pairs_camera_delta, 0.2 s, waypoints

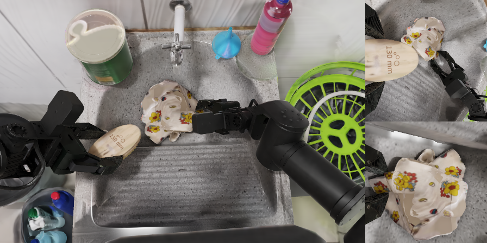R 50 -18 1014, -47 -5 88, -9 -99 -10, 31. L -156 58 777, 54 2 84, 61 67 -41, 69. Camera 822, 0 -27 -96

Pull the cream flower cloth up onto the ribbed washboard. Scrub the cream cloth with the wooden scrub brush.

R: position x=+2 y=+0 z=+1 rotation rx=+0.1 ry=+0.0 rz=+0.2 grip=-31 | L: position x=+0 y=+0 z=+0 grip=-41
